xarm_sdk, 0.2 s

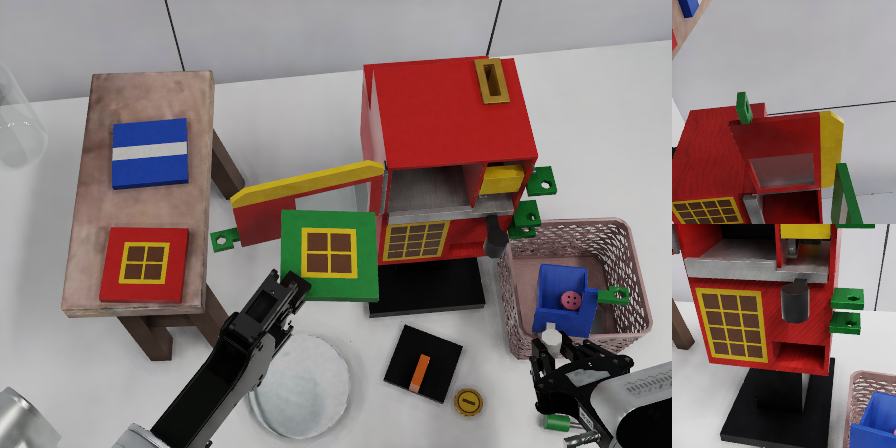R 321 -147 133, 79 15 -60, 18 -98 -1, 19. L 328 87 317, 76 -65 -6, 1 -8 100, 8. Camera 109 81 834, 46 -6 -88, -12 -99 0
right.set_servo_cartesian([321.0, -147.0, 132.8, -178.9, -53.0, 9.2])
right.set_gripper_position(265)
left.set_servo_cartesian([328.1, 86.7, 316.6, 93.4, -3.4, 49.0])
left.set_gripper_position(108)

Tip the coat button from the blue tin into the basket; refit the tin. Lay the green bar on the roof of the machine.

right.set_servo_cartesian([322.5, -165.1, 133.7, -179.9, -48.5, 5.8])
right.set_gripper_position(0)
left.set_servo_cartesian([338.6, 56.0, 328.4, 93.4, -3.4, 50.3])
left.set_gripper_position(0)
